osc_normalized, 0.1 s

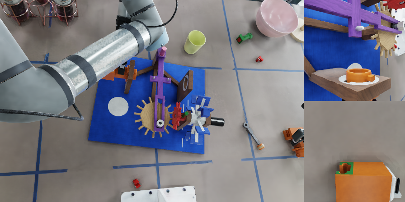R 251 -596 35, -33 0 -95, 2 -100 0, 58. L 526 122 118, -70 10 -71, -70 12 70, 39. Camera 152 199 850, 32 -22 -92, -8 -98 20

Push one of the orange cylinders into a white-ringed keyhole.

[0.000, 0.000, 0.000, 0.000, 0.000, 0.000, -0.25, 0.000, 0.000, 0.000, 0.000, 0.000, 0.000, 0.87]
